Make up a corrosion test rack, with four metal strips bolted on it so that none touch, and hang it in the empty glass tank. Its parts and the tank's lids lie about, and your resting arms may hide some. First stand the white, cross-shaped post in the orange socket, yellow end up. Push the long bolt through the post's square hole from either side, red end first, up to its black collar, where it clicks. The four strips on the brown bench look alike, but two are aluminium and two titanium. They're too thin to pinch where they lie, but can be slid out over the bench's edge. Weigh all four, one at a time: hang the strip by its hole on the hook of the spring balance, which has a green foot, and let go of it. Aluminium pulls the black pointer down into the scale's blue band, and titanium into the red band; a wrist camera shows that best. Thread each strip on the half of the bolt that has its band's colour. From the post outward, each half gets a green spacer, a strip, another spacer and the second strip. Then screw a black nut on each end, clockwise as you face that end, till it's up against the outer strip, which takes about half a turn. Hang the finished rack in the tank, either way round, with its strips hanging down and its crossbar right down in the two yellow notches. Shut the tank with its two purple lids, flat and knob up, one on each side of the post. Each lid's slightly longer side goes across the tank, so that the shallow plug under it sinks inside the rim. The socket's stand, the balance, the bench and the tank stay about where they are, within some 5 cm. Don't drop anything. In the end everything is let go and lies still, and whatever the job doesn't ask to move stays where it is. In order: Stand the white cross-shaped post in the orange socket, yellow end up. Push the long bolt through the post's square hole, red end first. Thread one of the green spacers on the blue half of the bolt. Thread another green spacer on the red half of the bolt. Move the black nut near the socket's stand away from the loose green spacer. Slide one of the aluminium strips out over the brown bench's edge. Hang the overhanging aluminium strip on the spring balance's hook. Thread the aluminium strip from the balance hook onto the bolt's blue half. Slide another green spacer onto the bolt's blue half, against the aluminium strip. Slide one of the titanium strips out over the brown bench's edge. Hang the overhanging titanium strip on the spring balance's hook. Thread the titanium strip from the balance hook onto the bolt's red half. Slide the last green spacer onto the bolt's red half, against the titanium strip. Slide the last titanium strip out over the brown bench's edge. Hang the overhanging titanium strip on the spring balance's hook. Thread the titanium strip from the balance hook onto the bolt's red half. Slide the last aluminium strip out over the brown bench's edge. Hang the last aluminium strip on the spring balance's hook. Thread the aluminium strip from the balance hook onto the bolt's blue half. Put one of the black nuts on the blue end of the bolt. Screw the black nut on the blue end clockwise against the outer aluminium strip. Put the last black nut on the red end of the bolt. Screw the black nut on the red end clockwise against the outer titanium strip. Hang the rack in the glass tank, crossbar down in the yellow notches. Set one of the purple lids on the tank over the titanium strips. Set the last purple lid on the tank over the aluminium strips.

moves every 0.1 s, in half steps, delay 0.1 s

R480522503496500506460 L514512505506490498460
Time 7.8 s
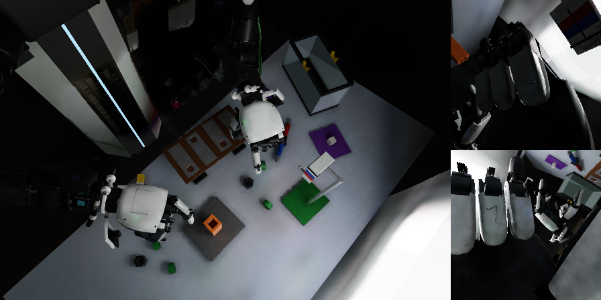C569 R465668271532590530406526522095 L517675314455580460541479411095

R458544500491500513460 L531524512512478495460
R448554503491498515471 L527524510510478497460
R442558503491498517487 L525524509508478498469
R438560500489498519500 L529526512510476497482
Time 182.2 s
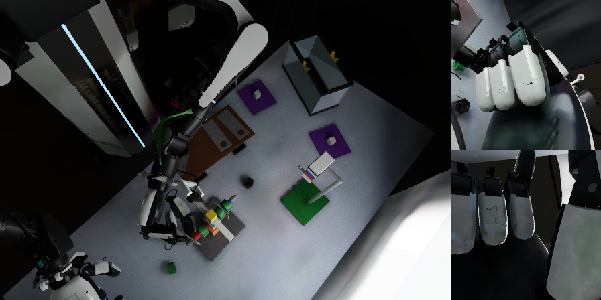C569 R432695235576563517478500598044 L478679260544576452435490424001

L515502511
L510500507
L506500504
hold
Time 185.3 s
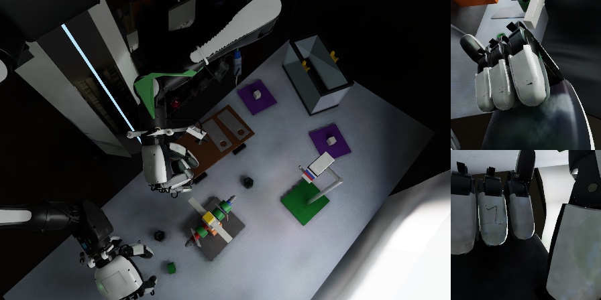C569 R449705245575563518477499597044 L479675299522597502479507402042

L521500545523476521500
L520500543523474521500
L520498541521474521500
L520500541521476521500
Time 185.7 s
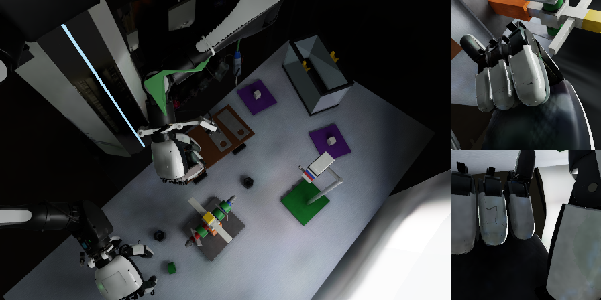C569 R449705245575563518477499597044 L481676309505597522493522403042

L522500539523476521500
L522500537523474521500
L522498535521474523500
L520498535521476525500
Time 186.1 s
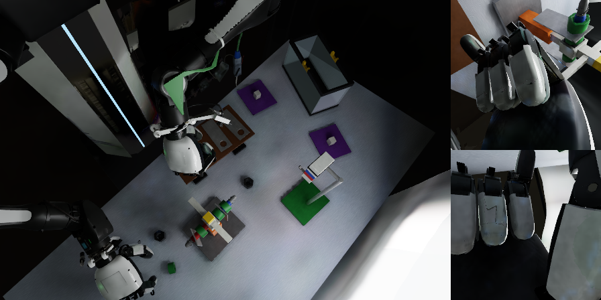C569 R449705245575563518477499597044 L484677319483590540504541409042

L520496533519474525500
L520496533519474525500
L520496533517474525500
L520496533518472527500
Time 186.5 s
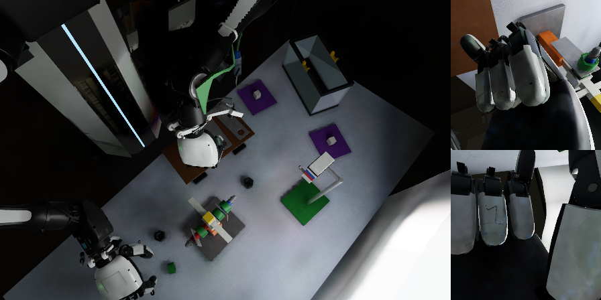C569 R449705245575563518477499597044 L486677327461578549509556417042

L520496531518472527500
L522496531518472527500
L522496531516472527500
L520494531516472527500
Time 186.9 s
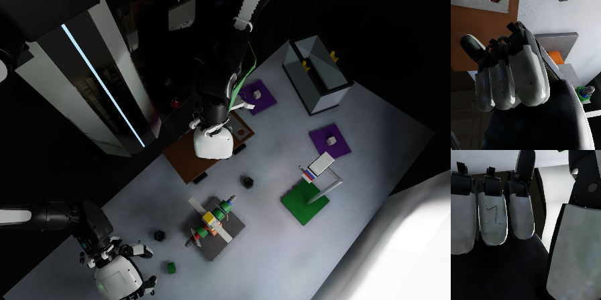C569 R449705245575563518477499597044 L488676333442564550510566426042

L520494531515474525500
L520496527513476521500
L517496521509480518500
L513498511504488508500
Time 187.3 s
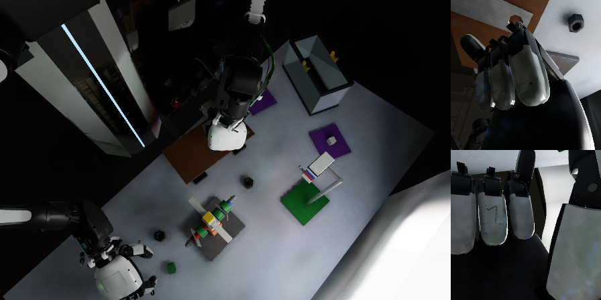C569 R449705245575563518477499597044 L490675340424546545508576435042

L510498507504488506500
L507498510505490510500
L509498514505488512500
L511498513507486510500
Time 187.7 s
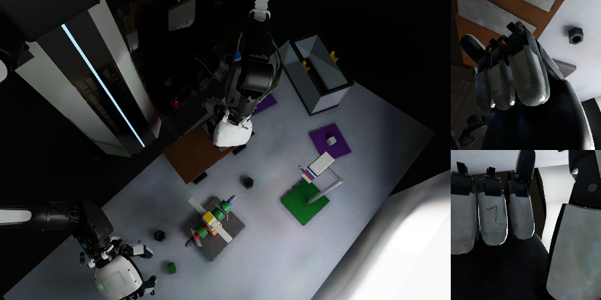C569 R449705245575563518477499597044 L491674341419541542507578437042

L511498513507488510500
L508498508504492506500
L506500502502494502500
hold
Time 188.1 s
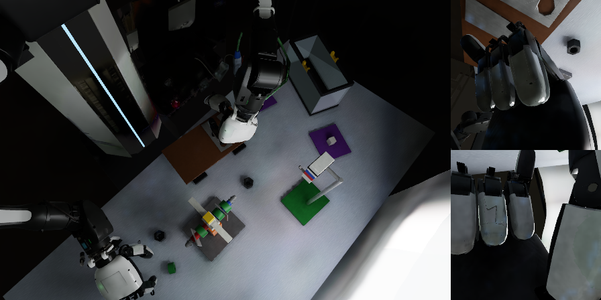C569 R449705245575563518477499597044 L492674343415536538507580440042

hold
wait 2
R528502496
R554504493
R568504494
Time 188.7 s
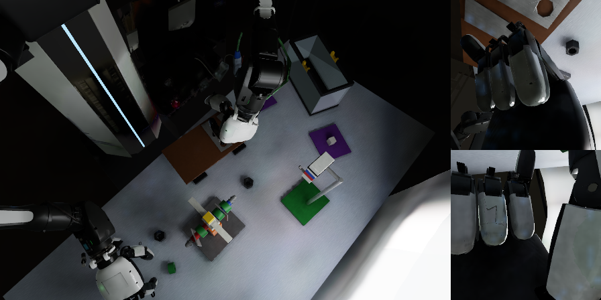C569 R452705242574565516479500598044 L493674343414536538507580440042

R568508500
R542508504
R529516508
R519526509
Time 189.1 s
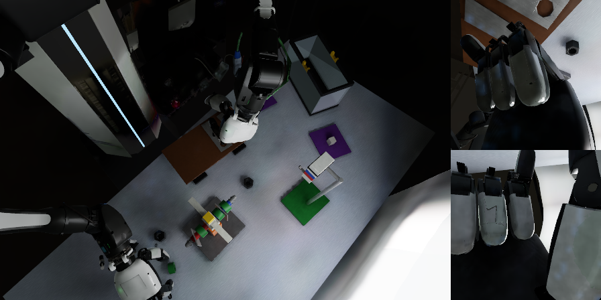C569 R461706242575563517478500598044 L493674343414536538507580440042

R512522507
R506514508500498502460
R500506504500498502460
R498504500500500500469
